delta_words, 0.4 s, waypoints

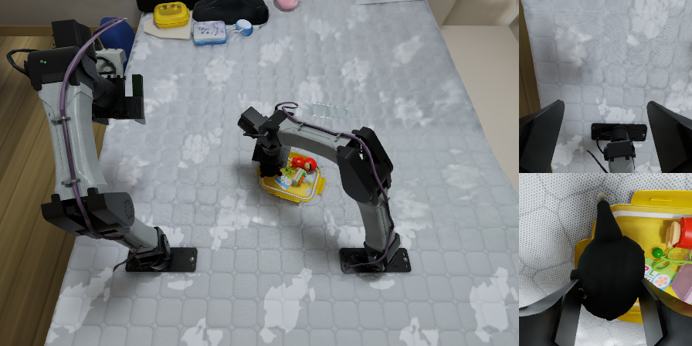R 46 834 474, 11 93 35, 96 -1 -27, 56. L -327 576 449, -2 89 46, 100 1 2, 87. Camera 889, 1 89 46, 100 -1 0

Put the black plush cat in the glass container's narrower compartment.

R right 1 up 44 away 1 tipaway 0 close 10
